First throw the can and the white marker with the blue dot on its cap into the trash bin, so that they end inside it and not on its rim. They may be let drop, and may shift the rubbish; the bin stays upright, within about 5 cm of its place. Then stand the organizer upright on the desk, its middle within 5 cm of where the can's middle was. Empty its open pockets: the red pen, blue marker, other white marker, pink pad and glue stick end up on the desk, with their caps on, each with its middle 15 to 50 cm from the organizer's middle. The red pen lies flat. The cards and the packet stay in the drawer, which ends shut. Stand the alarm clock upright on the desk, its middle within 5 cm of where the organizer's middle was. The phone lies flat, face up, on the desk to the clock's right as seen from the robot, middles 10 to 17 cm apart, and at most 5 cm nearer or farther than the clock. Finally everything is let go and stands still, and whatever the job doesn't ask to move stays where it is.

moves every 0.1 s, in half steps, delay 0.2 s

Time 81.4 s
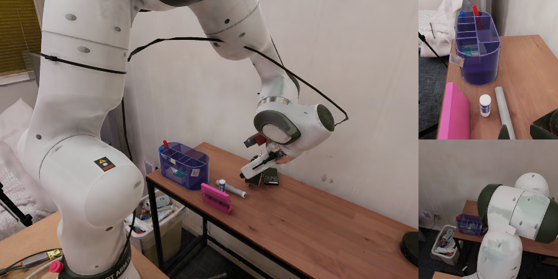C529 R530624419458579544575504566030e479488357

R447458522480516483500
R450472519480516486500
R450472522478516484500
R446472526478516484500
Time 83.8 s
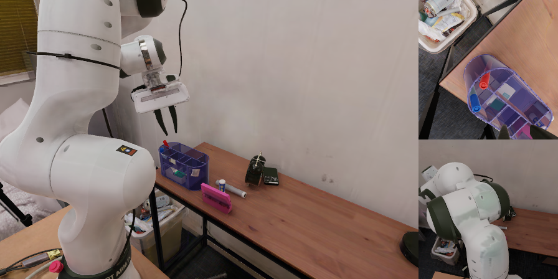C529 R465610461526590466597476510030e457494380

R470506526487510488500
R480508520492506494500
R494502511495504494500
R494496508495504494500
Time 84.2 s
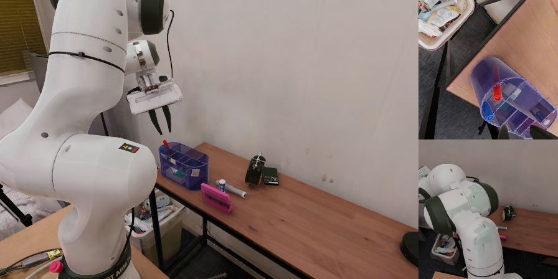C529 R460612465529586458595471506030e455501389

R482502513493504492500
R488506513495504494500
R495502510495504497500
R494500508495504497500
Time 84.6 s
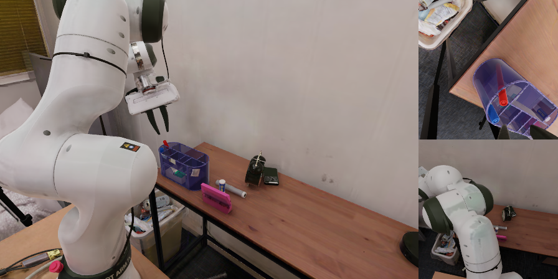C529 R458612467530583454595468504030e453506393

R489502509495504494500
R489502509496504495500
R497500505
R503496500
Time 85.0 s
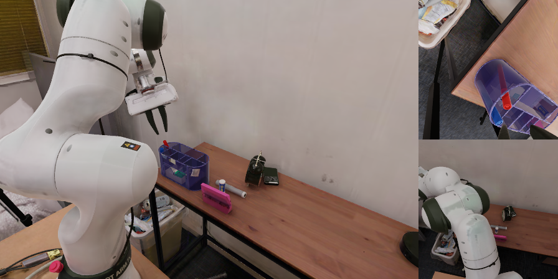C529 R456613468531581451594466503030e452509396

R503496497
hold
hold
hold
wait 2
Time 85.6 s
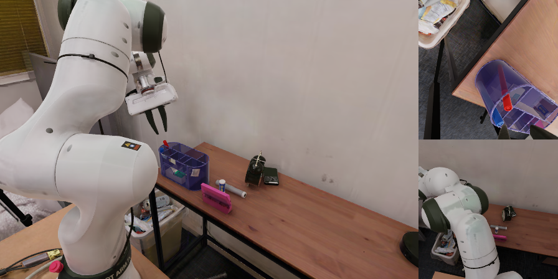C529 R456613468531581450594466502030e452511397

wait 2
R505520496502506499500
R508536491504512499500
R511544491506512500500
R507526496503506500500
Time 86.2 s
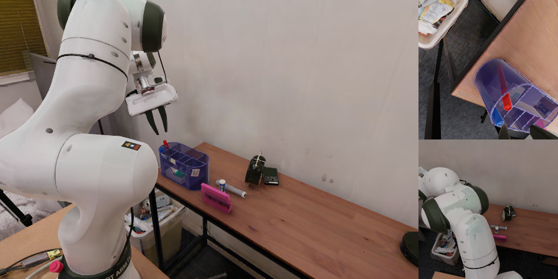C529 R457616467529581450594465498030e452510397

R503516497
R499516498
R502522496
R504520499
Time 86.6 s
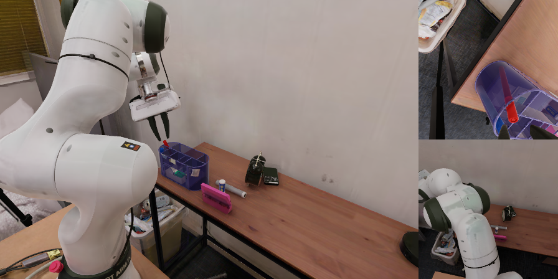C529 R458620466528582450594465495030e453511397

R504516499
R503516500
R503518497
R503514500
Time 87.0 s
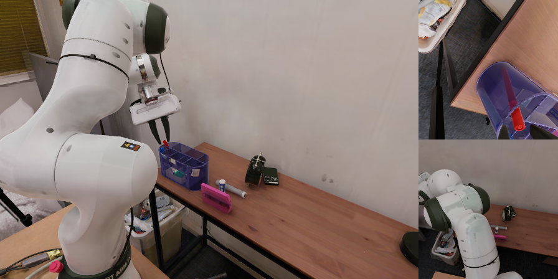C529 R459623465528582450594465495030e454512398

R501506502
hold
hold
hold
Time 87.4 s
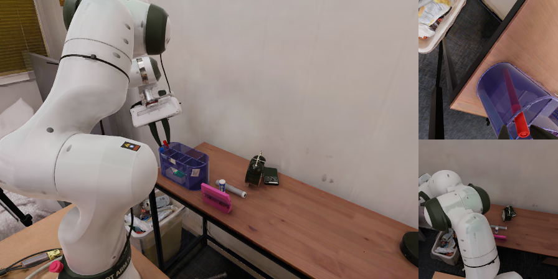C529 R459625465528582450594465495030e454512398

R501502502500500500475
R501502502500500500475
R501502502500500500489
R501502502500500500494
R501502502500500500494
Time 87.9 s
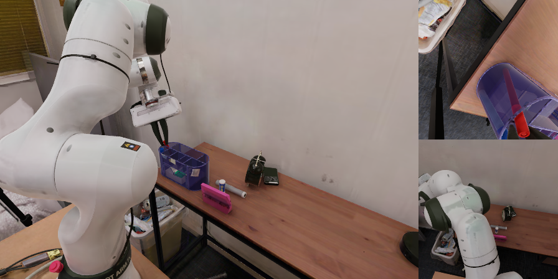C529 R459625465528582450594465495012e454512398

R501502502500500500494
R497480500
R492458499
R486428496
R482416495
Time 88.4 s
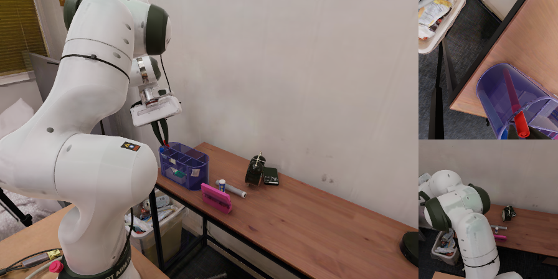C529 R459622465528582450593465495012e454511397

R483416493
R483420493
R483420493
R482418495
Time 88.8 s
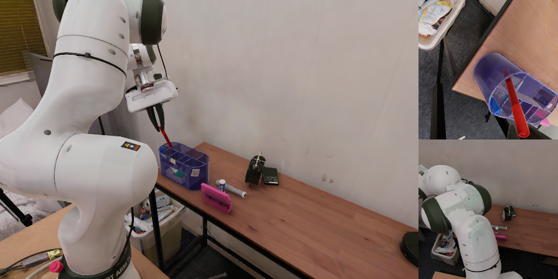C529 R456605465528582450593465495012e452505393

R488452495
R493486495
R499508496
hold
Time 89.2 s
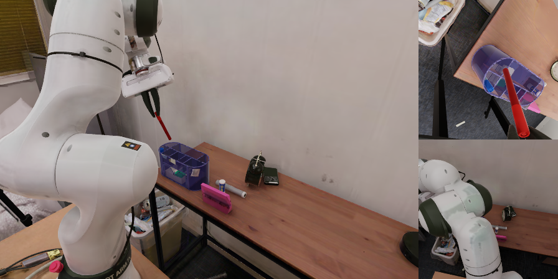C529 R454595464528582450593465495012e451502390

R499494498
R499496498
hold
hold
